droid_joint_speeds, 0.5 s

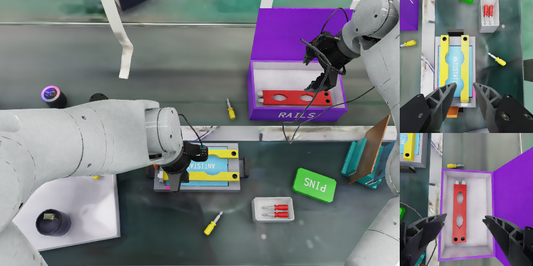R joints 5 -49 -7 -47 23 3 82, 566 -300 151, 10 28 -95, 99 -2 10, 78. L joints 118 86 -115 -122 -106 12 -25, 303 30 120, 0 -23 -97, -100 0 0, 33. Camera 96 -2 859, 38 0 -92, 1 -100 1

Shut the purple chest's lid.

[0.44, -0.12, -0.14, -0.42, -0.20, 0.56, -0.36, 0.00, -0.07, -0.09, 0.08, -0.04, 0.08, -0.05, -0.07, 0.59]
